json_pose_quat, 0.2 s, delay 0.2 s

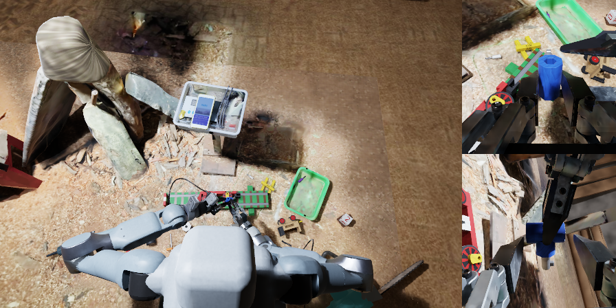R 316 -19 291, 81 55 -19, 33 -17 93, 50. L 329 -4 289, 38 -74 -56, -80 -56 20, 20. Camera 25 -30 1568, 40 1 -92, 3 -100 0
{"right": {"position": [0.316, -0.019, 0.291], "rotation": [0.200, 0.471, 0.610, 0.604], "gripper": 0.050}, "left": {"position": [0.329, -0.004, 0.289], "rotation": [0.292, 0.803, -0.365, 0.370], "gripper": 0.020}}

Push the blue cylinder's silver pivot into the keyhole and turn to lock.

{"right": {"position": [0.302, -0.026, 0.293], "rotation": [0.198, 0.472, 0.611, 0.604]}, "left": {"position": [0.330, -0.004, 0.289], "rotation": [0.293, 0.803, -0.365, 0.370], "gripper": 0.000}}
